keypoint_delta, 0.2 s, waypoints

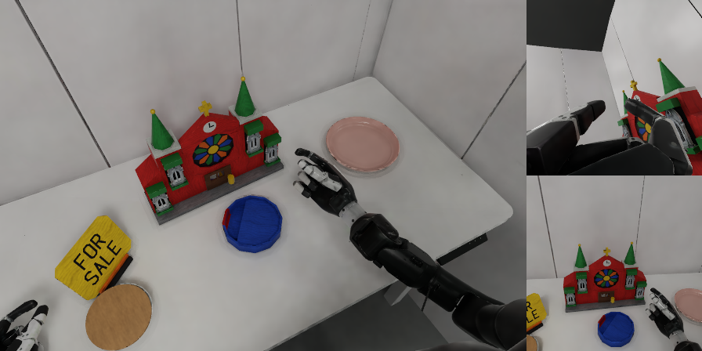R 74 602 496, -75 -65 10, -10 27 96, 23, tips -7 128 176, -6 172 177, -9 118 108, -35 125 113, -59 129 105. L -407 673 210, 39 -2 92, -88 28 37, 18, tips 7 129 179, 7 170 177, 12 122 112, 39 125 116, 64 129 106. Camera 789, 0 80 60, 100 0 0

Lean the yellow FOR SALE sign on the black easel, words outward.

R500500500501498494499501506t500500500i500500500 L501502498495505502506500497t500501500i500499500
